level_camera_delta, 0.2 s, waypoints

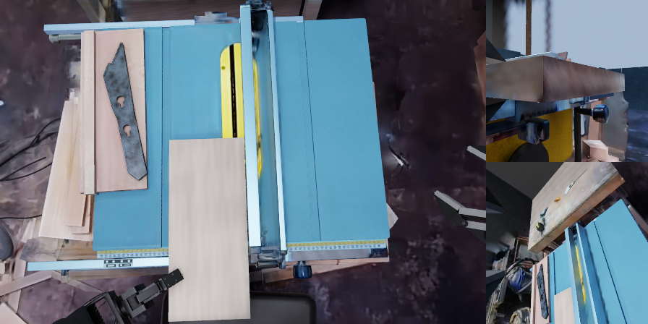R 270 533 101, -44 63 64, -49 43 -76, 60. L -147 996 -37, 86 -2 52, 1 100 2, 29. Camera 1010, 0 98 22, 100 0 0

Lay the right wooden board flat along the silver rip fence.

R500501500500500500501 L500500500499500500523
